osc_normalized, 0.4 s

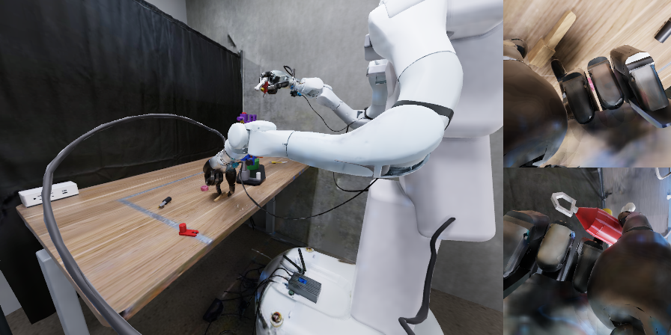R 448 -11 441, 19 85 -49, -88 -8 -47, 27, tips -22 -143 244, -22 -182 245, -5 -143 145, 21 -137 143, 37 -147 131. L 463 282 14, -1 -1 -100, 100 4 -1, 34, tips -44 145 231, -43 189 229, -20 155 132, 0 156 130, 15 166 116. Camera 20 779 294, 52 -82 -26, -84 -54 0

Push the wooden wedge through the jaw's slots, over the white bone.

[0.000, 0.000, 0.000, 0.000, 0.000, 0.000, 1.00, 0.000, 0.000, 0.000, 0.000, 0.000, 0.000, 0.000, 0.000, 0.000, 0.000, 0.000, 0.000, 0.000, 0.000, 0.000, 0.000, -0.001, -0.035, -0.003, 0.005, 0.001, 0.54, 0.015, 0.034, -0.012, 0.010, -0.026, -0.008, 0.000, 0.000, 0.000, 0.000, 0.000, 0.000, 0.000, 0.000, 0.000]
